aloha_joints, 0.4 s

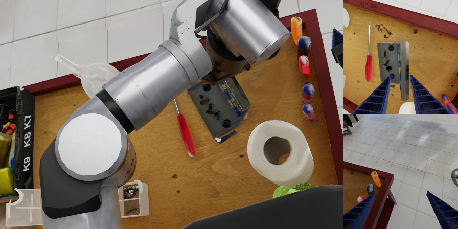R joints -10 -8 -6 -139 -14 86 -92, 439 -220 166, 81 12 -58, 15 -99 0, 103. L joints -104 21 -93 -62 88 84 14, 453 44 118, 20 30 -93, 19 -95 -26, 39. Camera 131 -71 860, 34 30 -89, -24 -89 -39
[-1.819, 0.360, -1.617, -1.079, 1.536, 1.472, 0.238, 0.38, -0.174, -0.138, -0.104, -2.418, -0.245, 1.508, -1.608, 1.00]

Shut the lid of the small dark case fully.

[-1.770, 0.350, -1.644, -1.077, 1.504, 1.429, 0.214, 0.56, -0.174, -0.138, -0.104, -2.418, -0.245, 1.508, -1.608, 1.00]
